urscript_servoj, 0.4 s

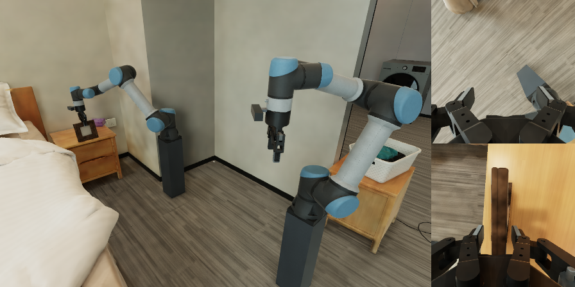R joints -242 -50 74 -109 -88 -65, 459 -1159 608, 0 10 -99, 5 -99 -10, 39. L joints -204 -113 97 -73 -90 19, 335 595 955, 0 -1 -100, -68 -73 1, 85. Camera 977 1015 1338, -61 -67 -42, -74 67 0
servoj([-4.2260, -0.8698, 1.2966, -1.9054, -1.5286, -1.1340]) # right
rq_move(138) # right
servoj([-3.5657, -1.9766, 1.6881, -1.2807, -1.5754, 0.3278]) # left
rq_move(0) # left

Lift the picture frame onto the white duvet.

servoj([-4.2261, -0.8736, 1.2925, -1.8975, -1.5284, -1.1340]) # right
rq_move(255) # right
